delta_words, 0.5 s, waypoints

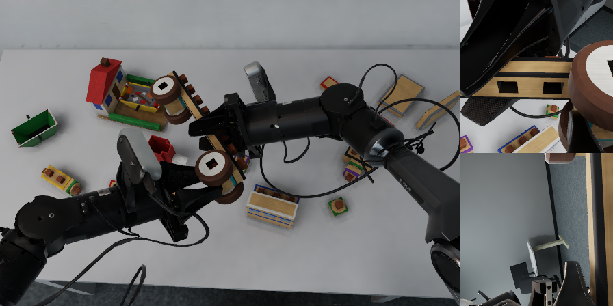R -77 576 295, -97 24 -3, 24 96 -15, 35. L -63 555 207, 86 34 37, 46 -25 -85, 31. Camera 849, -5 91 41, 100 6 0

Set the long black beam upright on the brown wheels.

R left 1 down 5 away 6 cw 1 tipright 1 close 35 L left 1 down 1 cw 1 close 31
